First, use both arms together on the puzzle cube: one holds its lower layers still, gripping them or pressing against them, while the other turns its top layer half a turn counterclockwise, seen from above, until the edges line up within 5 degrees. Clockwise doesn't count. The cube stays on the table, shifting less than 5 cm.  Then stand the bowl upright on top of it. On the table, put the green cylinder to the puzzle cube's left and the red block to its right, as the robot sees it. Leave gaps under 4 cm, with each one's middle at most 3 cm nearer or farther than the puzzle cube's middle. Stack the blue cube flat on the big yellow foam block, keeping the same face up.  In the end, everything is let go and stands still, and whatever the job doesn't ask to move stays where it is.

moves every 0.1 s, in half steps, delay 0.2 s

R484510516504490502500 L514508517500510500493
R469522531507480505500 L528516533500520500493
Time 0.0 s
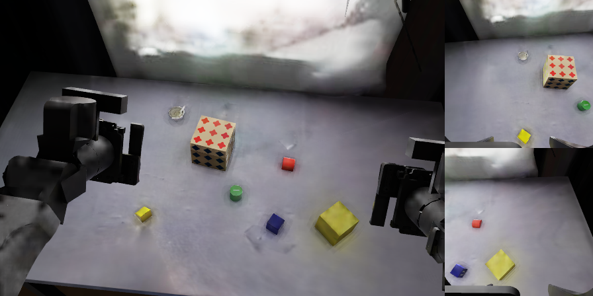C555 R577653328511568572599500485074 L454652349512566574598501482074

R452542541507468507500 L542530550500530500485
R436572541501460510500 L550544557496538500490
R441584528493462509500 L545542543494534501500
R439588529491460509496 L549540543496538500491
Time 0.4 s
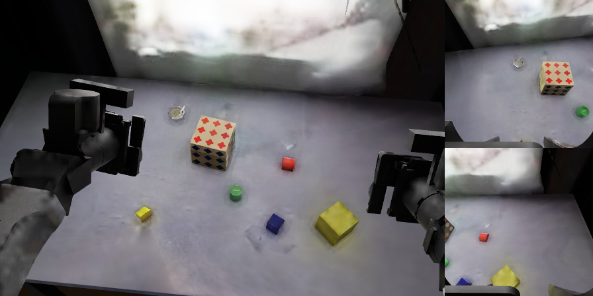C555 R574649335505558581600502493074 L457653355518564575597502475054

R437582535495458509500 L553534549498542498486
R443576528495462507500 L549532545498538498500
R438584525493460507500 L553538545496540500490
R435586529497458508500 L555540548498542500487
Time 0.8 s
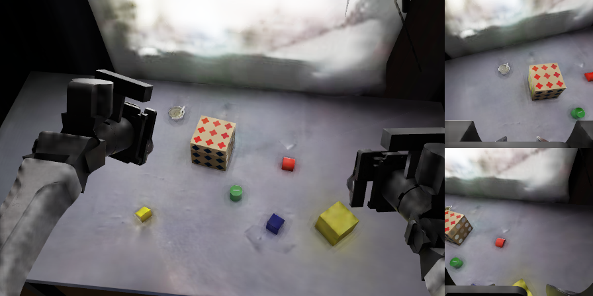C555 R566655343489554583599506510069 L463658364530564570591501459040

R440580525495462507500 L551534545500536500500
R438588521493460507500 L555540542498540500490
R435586527497458508500 L561540546500542498486
R442580520497464506500 L555536540500538498500
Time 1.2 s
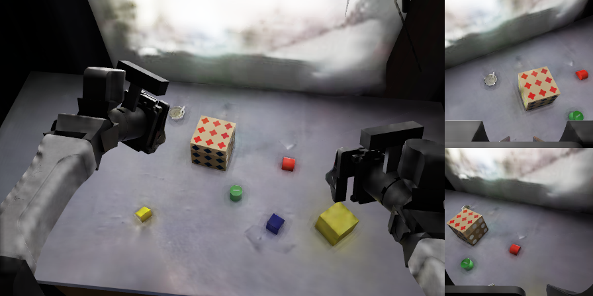C555 R558661351473549583596508527070 L469662372542564565584501445024

R439588517493462507495 L554540538500538498494
R436584521497458506495 L555538542502538500492
R444578518497462506500 L550536535502534500500
R440572523499460506500 L542548518496530500495
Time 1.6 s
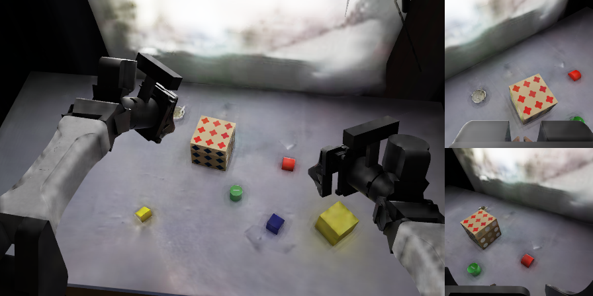C555 R551667359458543580590509543064 L475665381552562558574501432006

R437558533505458508500 L537558506492526501494
R443546530507462507500 L532554501492522501500
R441548530507460507500 L530554499492516501500
R437550535509458507500 L528550499492510501500
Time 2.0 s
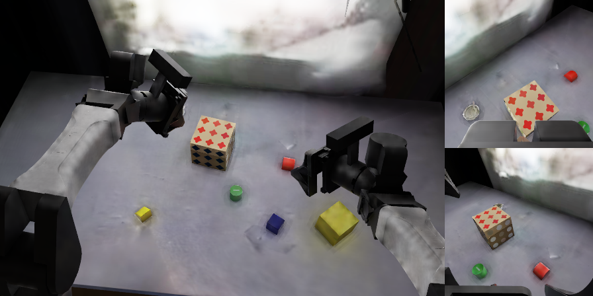C555 R543676365443540572581511558065 L480669385559561552565502424000

R445546532507464505500 L524544499494508501500
R441554528505462508495 L518536500494506501500
R437554535509458507495 L514532497494506501500
R447548530509462507500 L512532497494506501500
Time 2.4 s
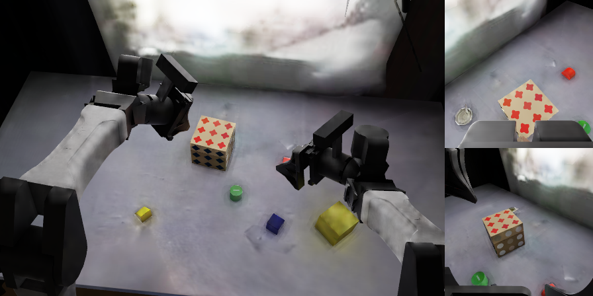C555 R536680371431534564571510570065 L482672386561562549562502422000

R442554526507462507500 L514530497494504501500
R439556531509458507500 L514530497494504501500
R446550526509464507500 L512526495494504501500
R446554522511462507500 L506516495
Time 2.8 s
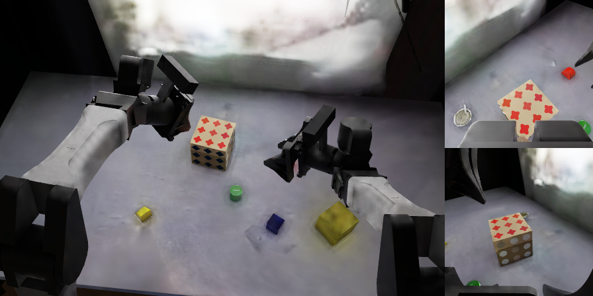C555 R528686379419527552556508583060 L483674386561562549561501421000

R448550522511464507500 L502508498
R452546523513468507500
R456552507505472506500
R463556496500476504500
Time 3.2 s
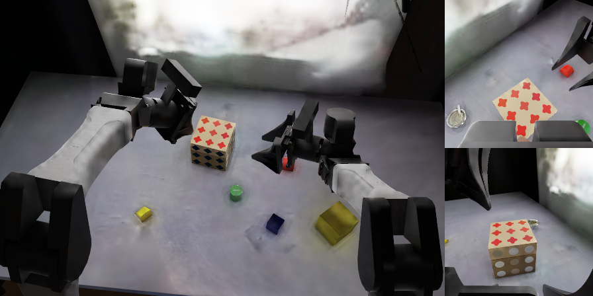C555 R521690386411520540541503591060 L484676386562563547560500420000

R469556493496482502500
R473556491494484501500
R479552488492488501500
R481550490494490501500
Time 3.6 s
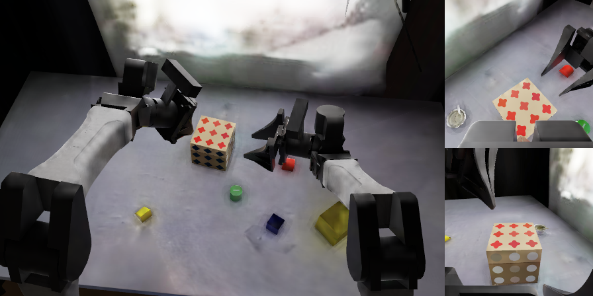C555 R516693389407517532533500595060 L484676386562563547560500420000

R481550490494494501500
R479550492494494501500
R479552492494496501500
R481550492492496499500
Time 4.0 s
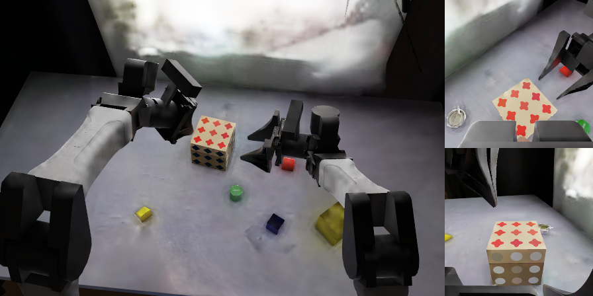C555 R514695389406516530530500595060 L484676386562563546560500420000

R487548491492498499500
R493542493492498499500
R495542492492498499500
R495542492492498499500
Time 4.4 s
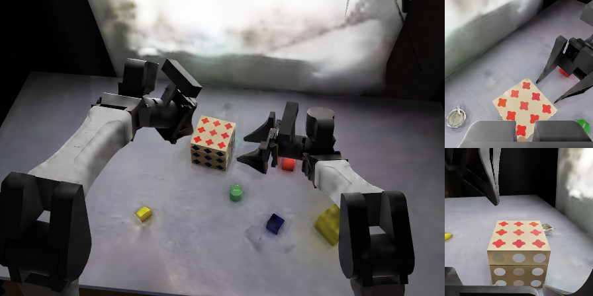C555 R512696389405516528529499596060 L484676386562563546560500420000

R495542492492498499500
R495538492492498499500
R495526492
R498506498
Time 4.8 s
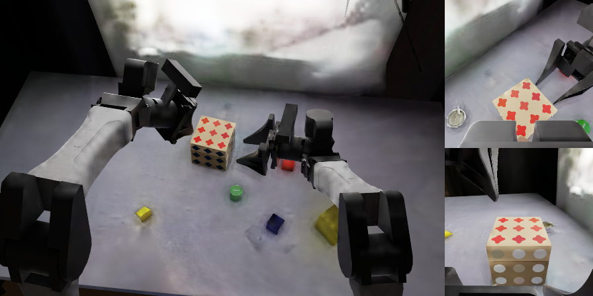C555 R512698389405516528529500596060 L484676386562563546560500420000

R498496500
R500494500
R500494500
R500494500
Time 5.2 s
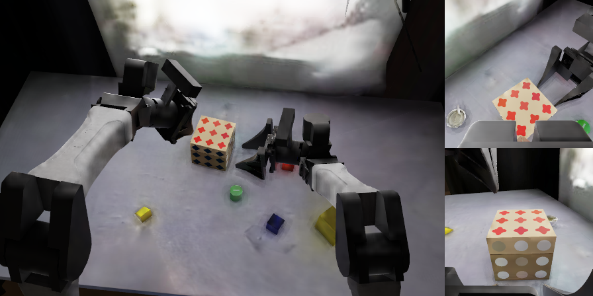C555 R511702388405518527528503596060 L484676386562563546560500420000

R500494500
R500494500
R500494500
R500494500
R500494500
R500496500
R500496500
R500496502
R500496502
R500496502
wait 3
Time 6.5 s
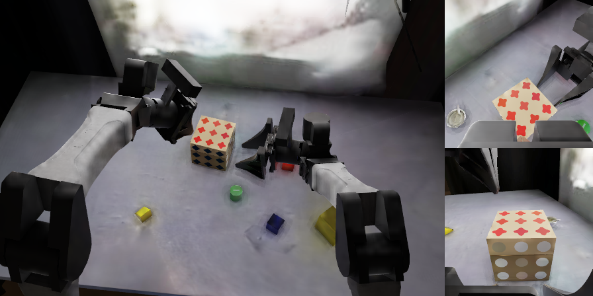C555 R511702388405518527528503596060 L484676386562563546560500420000

R490504503 L507512511
R479510508 L513524525
R471516511498498500500 L513534525
R467526512 L512528521
R470540505492500501500 L510510515508500497500
R476546503488502499500 L505510508
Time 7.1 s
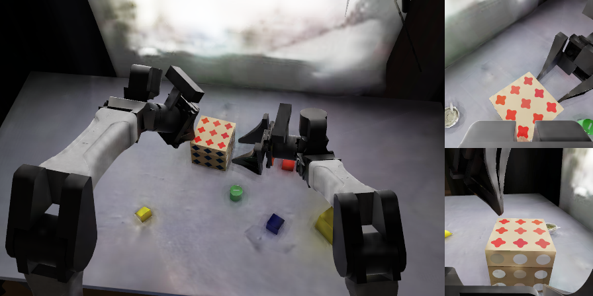C555 R508698390405516526526499597060 L485683387562565544560498420000

R486542501490504499500 L502524496496498500500
R492536501490504499500 L499524494494498503500
R492536499492504499500 L499530492492498503500
R492536499492504499500 L497532490492498503500
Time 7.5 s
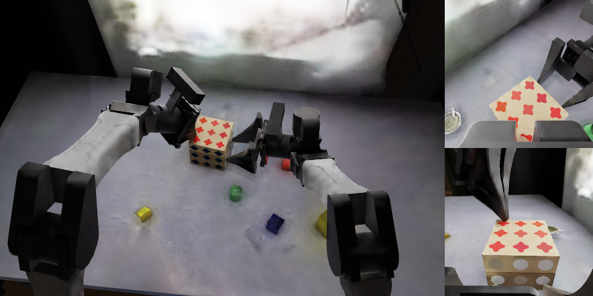C555 R505699390404516524525499597060 L485685389562563547560500420000

R492536499492504499500 L497538488490496503500
R492534499492504499500 L497544486488496505500
R494534499492504497500 L494550485487496505500
R494532497494502497500 L494554483485496506500
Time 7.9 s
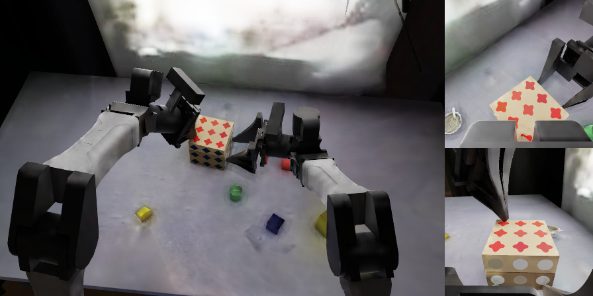C555 R505700390404515525525500597060 L485685389562563547560501420000

R494524497 L494554481485496506500
R496510496 L494554481485496506500
L496554480485498506500
R498498498 L496554480485498506500
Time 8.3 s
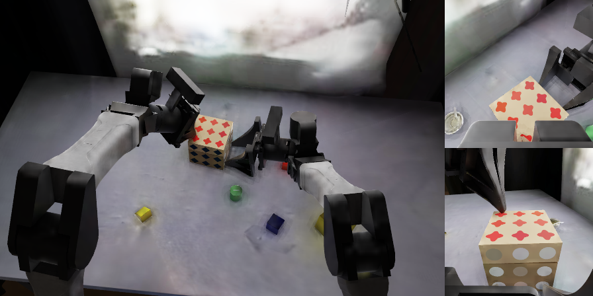C555 R505704390405517526527503596060 L485685390562563548560501420000

L496554480485498506500
R498496498 L496554480483496506500
R498496498 L496554480483496506500
R498496498 L496554480485496506500
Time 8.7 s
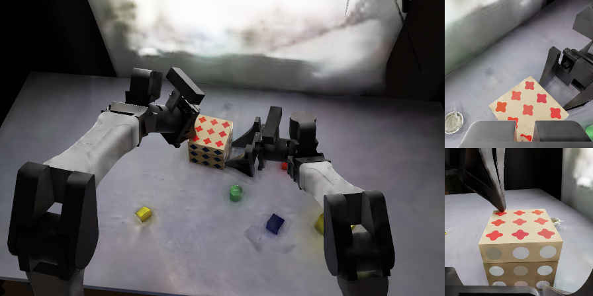C555 R505704390405518526527503596060 L485685390562563548560501420000

R498496498 L496554480485498506500
R498496498 L496554480485498506500
R498496498 L496554480485498506500
R498496498 L496554480483496506500
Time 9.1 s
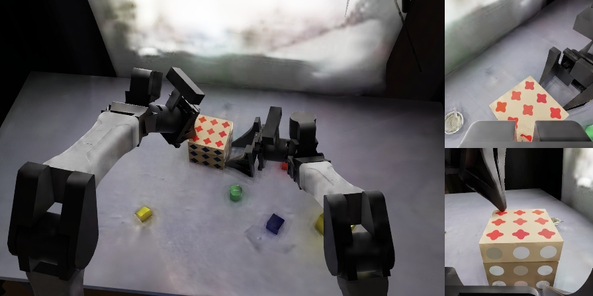C555 R505704390405518526527503596060 L485685390562563548560501420000

R500496498 L496554480485496506500
R498496498 L496554480485496506500
R498496498 L496554480485498506500
R498496498 L496554480485498506500
R498496498 L496554480485498506500
L496554480483496506500
R500496498 L496554480483496506500
L496554480485496506500
L496554480485498506500
L496554480485498506500
L496554480485498506500
L496554480485496506500
L496554480483496506500
L496554480483496506500
R498496498 L497532472488496505500
R496498500 L498510464492496503500
R494498501 L503510457492496503500
R494498503 L511512457492494503500
R499498506 L518512464492494503500
R501498506 L523512469492494503500
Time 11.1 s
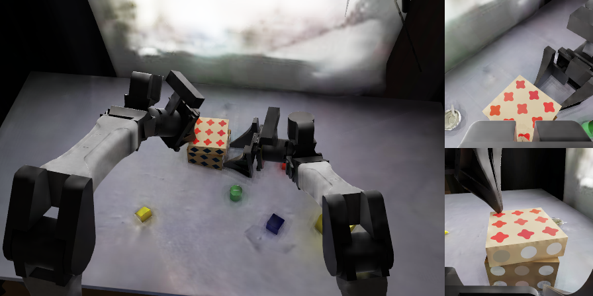C555 R503704390405518525526503597060 L485685387562563548560502420000

R501498506 L527514475492494503500
R501498508 L532514478492494503500
R499498508 L537510492494494503500
R499498508 L541508506498494502500
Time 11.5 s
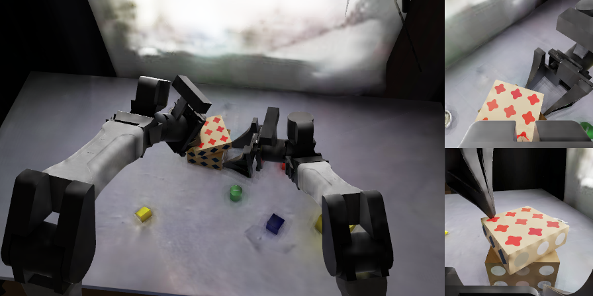C555 R503704390405518525526503597060 L488685384562563547560501420000

R499498508 L540510518498494502500
R501500508 L539514526496494502500
R503500510 L535516528496492502500
R505502510 L531518529496492502500
